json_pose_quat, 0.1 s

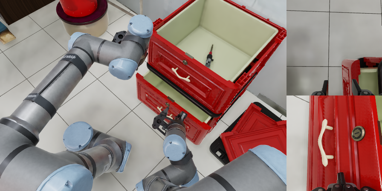R 379 79 178, 61 36 -71, 76 1 65, 0. L 337 324 347, 4 22 -97, 100 3 5, 42. Camera -36 -115 1119, 36 36 -86, 71 -71 0
{"right": {"position": [0.379, 0.079, 0.178], "rotation": [0.124, 0.603, 0.701, 0.360], "gripper": 0.000}, "left": {"position": [0.337, 0.324, 0.347], "rotation": [0.064, -0.689, -0.716, -0.095], "gripper": 0.042}}

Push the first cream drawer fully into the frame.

{"right": {"position": [0.399, 0.079, 0.173], "rotation": [0.143, 0.592, 0.695, 0.382]}}
